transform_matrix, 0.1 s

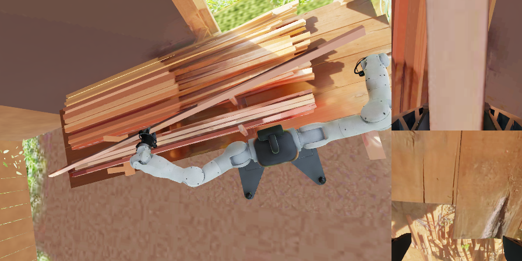R 271 -678 236, 0 -42 -91, 100 1 0, 78. L 281 679 509, 75 -7 -66, 66 17 73, 31. Camera -20 9 1797, 16 29 -94, -23 -92 -32
right matrix: -0.008 1.000 -0.001 0.271 0.908 0.007 -0.418 -0.678 -0.418 -0.004 -0.908 0.236; gripper: 0.078
left matrix: -0.064 0.658 0.751 0.281 0.982 0.174 -0.070 0.679 -0.177 0.733 -0.657 0.509; gripper: 0.031

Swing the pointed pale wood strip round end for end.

right gripper: 0.079
left matrix: -0.073 0.789 0.611 0.291 0.990 0.130 -0.050 0.676 -0.119 0.601 -0.790 0.464; gripper: 0.000
